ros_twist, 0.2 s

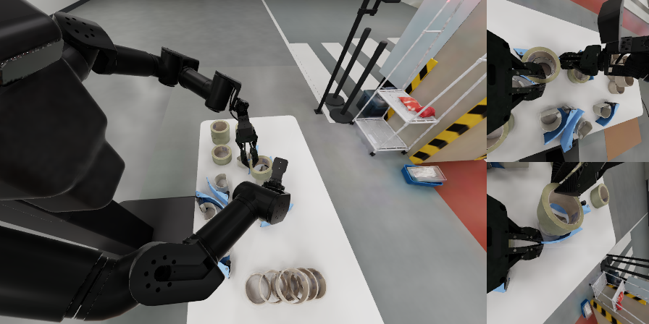R 570 65 31, 25 57 -78, 91 -41 0, 2. L 471 132 105, 13 -47 -87, -99 -3 -13, 11. Camera 403 -301 717, 5 60 -80, 100 -7 0

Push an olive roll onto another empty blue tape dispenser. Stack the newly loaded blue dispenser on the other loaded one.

right_twist: {linear: {x: 0.000, y: 0.000, z: 0.000}, angular: {x: 0.00, y: 0.00, z: 0.00}}
right_gripper: {position: 0.000}
left_twist: {linear: {x: 0.001, y: 0.001, z: -0.005}, angular: {x: 0.00, y: 0.00, z: 0.00}}
left_gripper: {position: 0.000}
